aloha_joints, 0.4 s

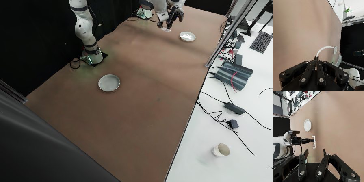R joints 35 4 1 -119 46 136 4, 473 -82 310, -1 61 -79, 0 -79 -61, 60. L joints 7 24 -46 -123 -68 154 28, 473 72 174, -1 -77 -64, 0 -64 77, 4. Camera 837 -1133 863, -28 48 -83, 85 52 1
[0.131, 0.418, -0.805, -2.146, -1.189, 2.679, 0.489, 0.04, 0.603, 0.071, 0.015, -2.068, 0.805, 2.381, 0.067, 0.68]

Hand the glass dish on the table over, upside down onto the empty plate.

[0.124, 0.510, -0.859, -2.078, -1.268, 2.730, 0.563, 0.00, 0.615, 0.147, 0.031, -2.023, 0.828, 2.419, 0.054, 0.68]
